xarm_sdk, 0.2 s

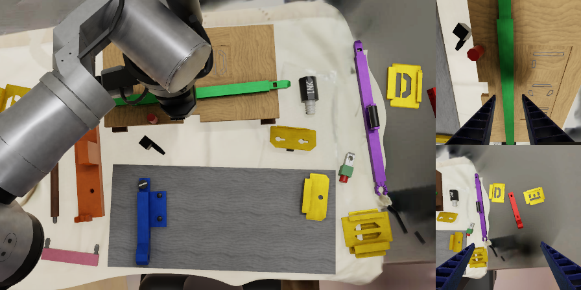R 329 -432 270, 42 0 -91, 0 -100 0, 103. L 464 41 72, 1 -4 -100, 99 10 0, 42. Camera 304 1 749, 10 -3 -100, 0 -100 3
right.set_servo_cartesian([328.7, -431.6, 270.1, -179.9, -24.7, 0.1])
right.set_gripper_position(850)
left.set_servo_cartesian([464.3, 40.7, 71.6, 179.7, 2.3, 95.8])
left.set_gripper_position(348)

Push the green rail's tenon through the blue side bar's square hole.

left.set_servo_cartesian([464.0, 42.3, 62.5, 179.9, 2.1, 96.0])
left.set_gripper_position(334)
